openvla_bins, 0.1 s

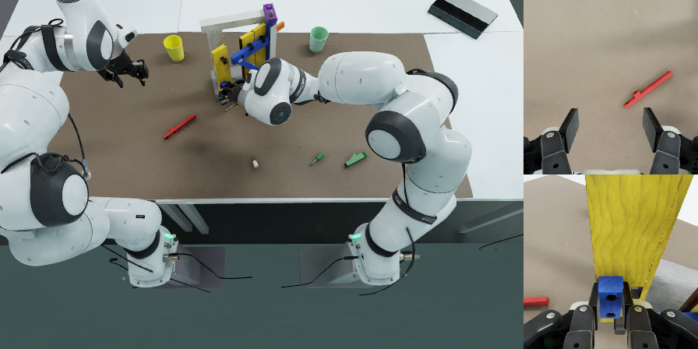R -129 -314 1089, -54 -43 72, 78 -59 22, 22. L -425 -298 1002, -1 30 95, 100 -8 4, 69. Camera 1034, 0 -40 -92

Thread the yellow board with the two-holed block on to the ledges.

128 129 128 128 128 128 0 128 128 128 128 128 128 201
